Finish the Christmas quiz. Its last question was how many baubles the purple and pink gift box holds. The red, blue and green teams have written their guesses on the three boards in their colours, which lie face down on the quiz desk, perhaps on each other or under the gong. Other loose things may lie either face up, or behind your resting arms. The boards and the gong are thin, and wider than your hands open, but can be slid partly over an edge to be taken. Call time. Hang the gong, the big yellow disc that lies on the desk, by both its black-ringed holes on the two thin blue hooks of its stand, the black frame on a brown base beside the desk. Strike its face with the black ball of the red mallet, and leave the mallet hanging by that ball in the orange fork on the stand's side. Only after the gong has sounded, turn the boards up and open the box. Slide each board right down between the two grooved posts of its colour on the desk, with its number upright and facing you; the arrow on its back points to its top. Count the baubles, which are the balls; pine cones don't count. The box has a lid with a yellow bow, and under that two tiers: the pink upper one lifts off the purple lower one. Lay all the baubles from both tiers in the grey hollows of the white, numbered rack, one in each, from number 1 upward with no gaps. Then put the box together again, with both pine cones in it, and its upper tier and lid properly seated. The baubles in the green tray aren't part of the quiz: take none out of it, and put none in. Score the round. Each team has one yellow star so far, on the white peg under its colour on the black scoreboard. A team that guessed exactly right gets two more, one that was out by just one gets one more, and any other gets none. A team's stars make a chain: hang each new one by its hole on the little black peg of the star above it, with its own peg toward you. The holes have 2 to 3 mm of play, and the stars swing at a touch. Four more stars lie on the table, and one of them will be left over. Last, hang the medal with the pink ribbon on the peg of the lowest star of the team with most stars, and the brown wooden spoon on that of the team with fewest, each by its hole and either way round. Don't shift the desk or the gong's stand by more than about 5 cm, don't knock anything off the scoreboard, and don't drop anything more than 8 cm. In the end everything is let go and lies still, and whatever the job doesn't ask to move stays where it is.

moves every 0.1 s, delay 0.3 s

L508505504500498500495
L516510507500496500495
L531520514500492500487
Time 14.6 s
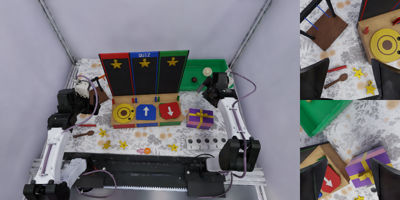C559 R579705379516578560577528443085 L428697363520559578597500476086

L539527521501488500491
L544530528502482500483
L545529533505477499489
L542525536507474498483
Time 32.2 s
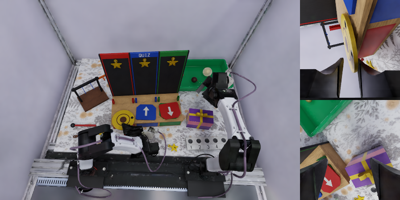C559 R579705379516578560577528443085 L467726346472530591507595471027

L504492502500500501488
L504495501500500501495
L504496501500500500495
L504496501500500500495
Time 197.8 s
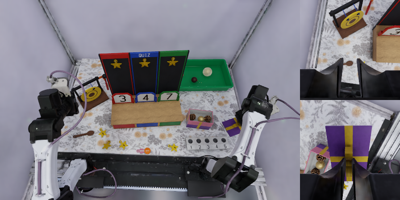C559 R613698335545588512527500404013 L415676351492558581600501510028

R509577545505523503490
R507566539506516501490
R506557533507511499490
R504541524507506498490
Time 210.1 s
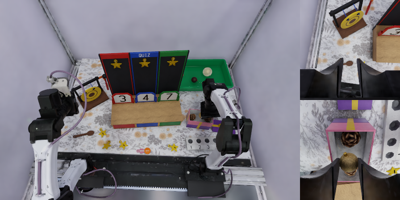C559 R580723359528596496487500401036 L415676351492558581600501510028

R481477456500494500490
R473493444501492500490
R471510436499492500490
R473527438499493500490
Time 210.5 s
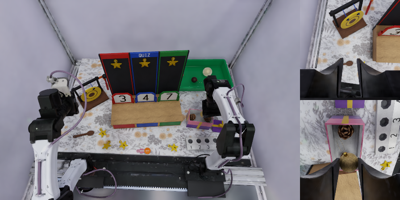C559 R578715355529596496489499401036 L415676351492558581600501510028

R475536447500494500490
R481539467503497501490
R485538483505500502490
R490535499506502503490
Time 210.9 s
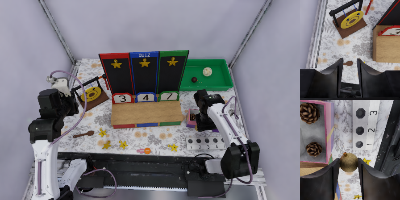C559 R568720335530595497502496400036 L415676351492558581600501510028

R492534506506503503490
R492528510506502503490
R492523510505502503490
R493513510504501503490
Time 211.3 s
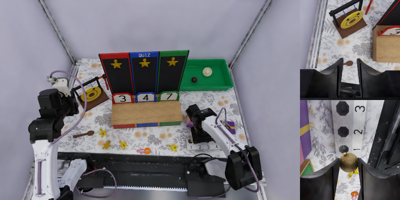C559 R565732326532595497505495400036 L415676351492558581600501510028

R494506508504501503490
R495501506503501503490
R496500503
R496500501
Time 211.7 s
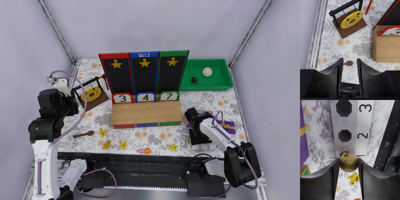C559 R565739327531595499504498400036 L415676351492558581600501510028

R496499501
R497499500
hold
hold
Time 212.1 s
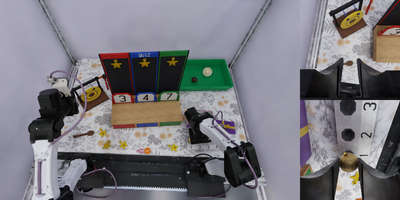C559 R564740328530595500504499400036 L415676351492558581600501510028

R499502501
R499506501
R499509501
R499511501
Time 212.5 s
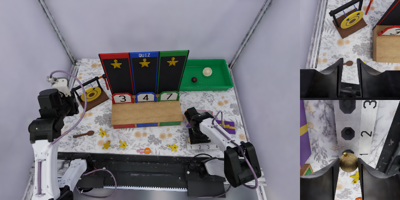C559 R564740328529596500503499400036 L415676351492558581600501510028

R499508501
R499505501
R499503501500499499514
R499502500499499499513
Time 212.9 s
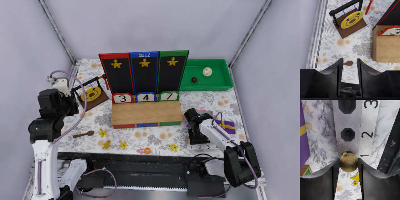C559 R563742328528596501503500400036 L415676351492558581600501510028

R500502500499499499511
R501502500
hold
hold
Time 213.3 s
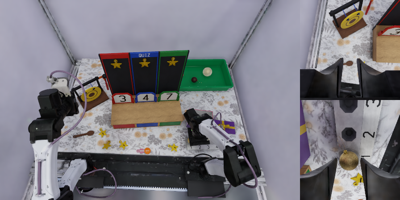C559 R563742328528596501503501400048 L415676351492558581600501510028

hold
hold
hold
hold
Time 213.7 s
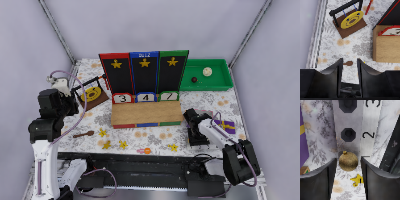C559 R563743328529596500503500400048 L415676351492558581600501510028

R500488500
R500477500
R500462500
R500450501
R505453503500501499500
R511461503498503497500
R521464514496506495487
R531461526496508493487
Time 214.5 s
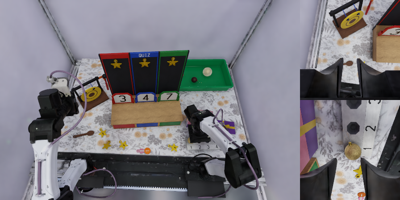C559 R562734331528596503503503400048 L415676351492558581600501510028

R536457538496509492481
R539455541497509491490
R533464529496506491490
R527474518496504492500
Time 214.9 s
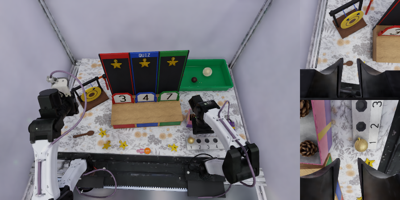C559 R566723338529596501495502400035 L415676351492558581600501510028

R518495502495501494500
R513510496496500495500
R510517495497500496500
R509521496498500497500
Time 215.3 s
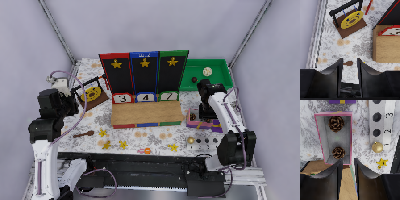C559 R575713351534594497487502401024 L415676351492558581600501510028

R508514500
R507507503
R507502503
R507500502
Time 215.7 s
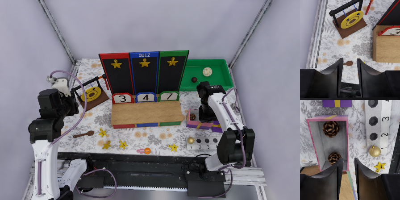C559 R575718349535594494487498401024 L415676351492558581600501510028

R507500500
R507500500
R506500499
R505500499
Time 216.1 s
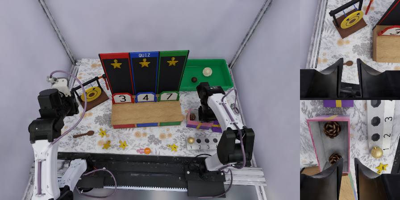C559 R575719349535594495487500401024 L415676351492558581600501510028

R503500499
hold
hold
hold
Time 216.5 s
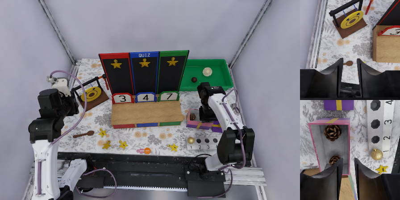C559 R577719349536593495487500401024 L415676351492558581600501510028

hold
R499508499
R499516499
R500521499
R499521502
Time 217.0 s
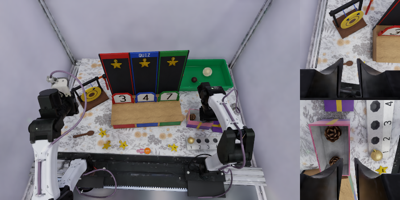C559 R577719349537593495487500401024 L415676351492558581600501510028

R499519505
R499518506
R499513506
R499508506
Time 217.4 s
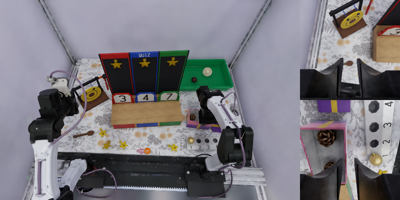C559 R577726347537593493487498401024 L415676351492558581600501510028

R499503505
R499501503
R499501502
hold
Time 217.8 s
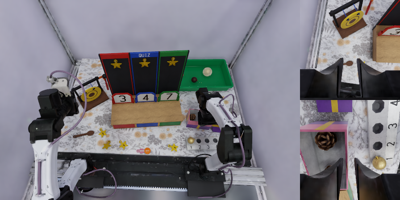C559 R577729348537593495487499401024 L415676351492558581600501510028

hold
hold
hold
hold
hold
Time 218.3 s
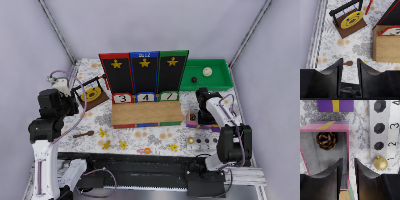C559 R577729349537593495487500401024 L415676351492558581600501510028

R499499501500500500476
R499499501500500500476
R499499500500500500486
R499499500
hold
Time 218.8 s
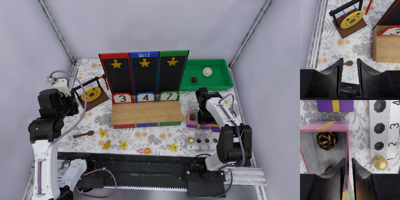C559 R577730349537593495487500401003 L415676351492558581600501510028

hold
R499489500
R500480500
R500468500
R500461500
R501462503
R503466505
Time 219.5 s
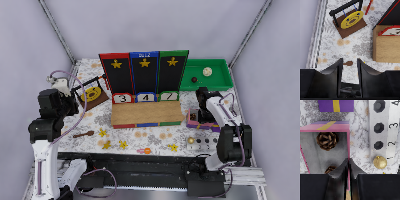C559 R577727349537593495487499401003 L415676351492558581600501510028

R508477520
R513487534
R517507547
R518521555
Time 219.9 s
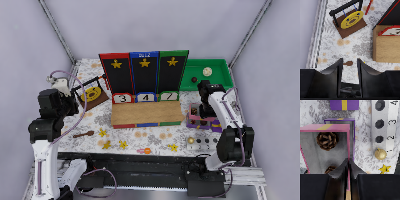C559 R577717353537593497487502401003 L415676351492558581600501510028

R515533550
R514539549503498500497
R510537536506498500497
R507533526507498500497
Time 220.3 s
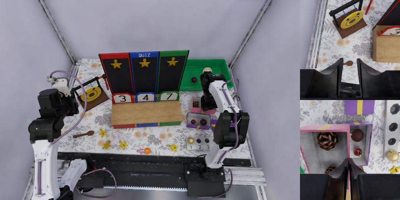C559 R583723367536593490486495401003 L415676351492558581600501510028

R504525518508499500497
R503522510505499500497
R503515507504500500497
R503508506503500500497
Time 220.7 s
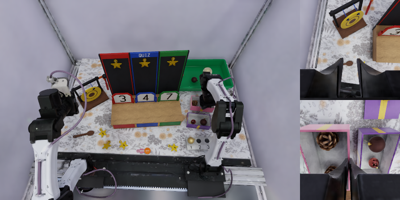C559 R584734374536593491487496401003 L415676351492558581600501510028

R503503504503500500497
R503501503
R503501502
R503501501
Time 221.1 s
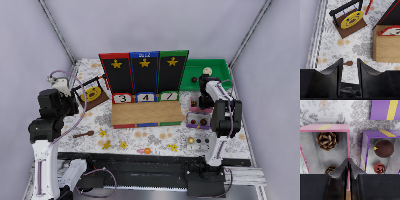C559 R585738376536593493487498401003 L415676351492558581600501510028

R503500500
R502499500
R501498501
R500497501
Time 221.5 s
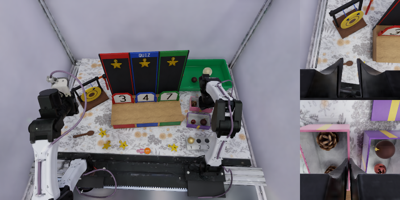C559 R585739376536593494487498401003 L415676351492558581600501510028

R500496501
R500496501
R500496501
R500501501
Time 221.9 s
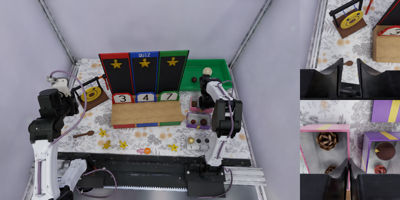C559 R585739376536593494487498401003 L415676351492558581600501510028

R500505501
R500505500
R500504500
R500502501501500500520
R500501501501500500520
R500501500500500500518
hold
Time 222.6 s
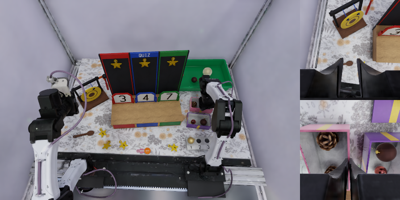C559 R585740376536593494487499401004 L415676351492558581600501510028

R500500498
hold
hold
hold
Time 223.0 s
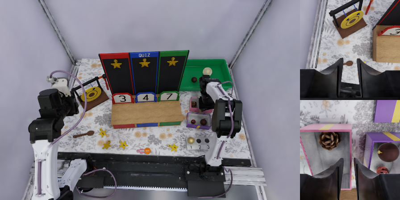C559 R585740376536593495487500401022 L415676351492558581600501510028

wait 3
R500490499
R500479499
R500463499
R500449502
R499451499
R498460493
R494476477498500499506
R490485467497500499506
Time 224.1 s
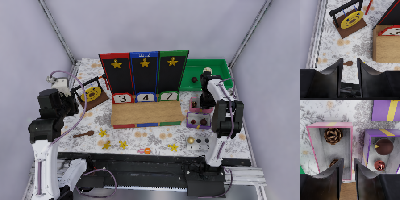C559 R585732377536593496487500401022 L415676351492558581600501510028

R485487456498500499510
R482488448498501499506
R483492457499501499507
R487497468
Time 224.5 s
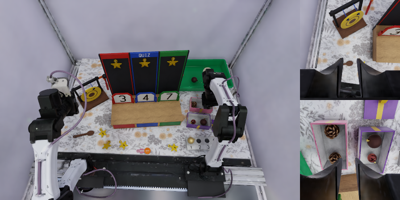C559 R585724372536593496487500401028 L415676351492558581600501510028

R493512483
R495525491
R496529497
R496526504
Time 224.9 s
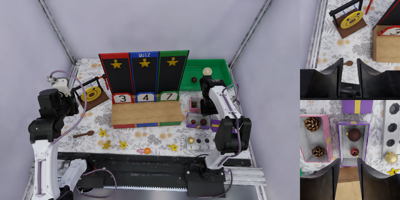C559 R580721360537593496488501401036 L415676351492558581600501510028

R496518508
R496512508
R496508507
R496507505
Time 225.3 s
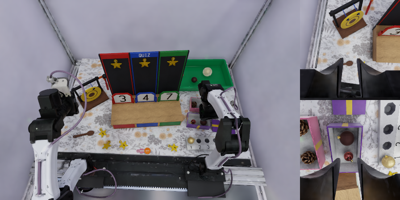C559 R580727356537593493487498401036 L415676351492558581600501510028

R496507503
R496507503
R497507502
R498506501
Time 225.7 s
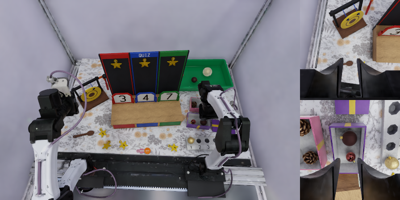C559 R580728358537593495487500401036 L415676351492558581600501510028

R500504500
hold
hold
hold
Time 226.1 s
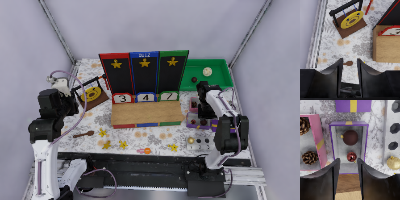C559 R579729358537593495487500401036 L415676351492558581600501510028

hold
R490500498500500503500
R480500497501499507500
R476505496501499508500
R474509496501500510500
R480512498501501509500
R485513501502501508500
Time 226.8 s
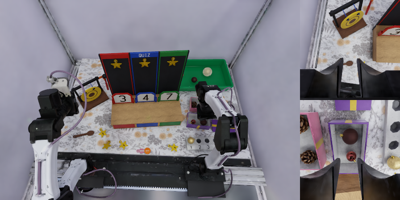C559 R577730358537593495488499401036 L415676351492558581600501510028

R490509503502501506500
R491505503502501505500
R492501503501501505500
R492501502501500505500
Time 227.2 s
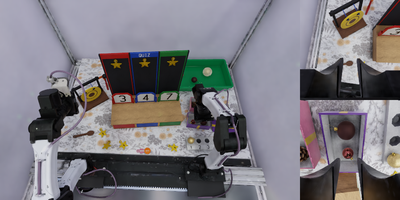C559 R573734357533594495488499401036 L415676351492558581600501510028

R492500500500500505500
R492500500500500505500
R494500500500500504500
R496500500
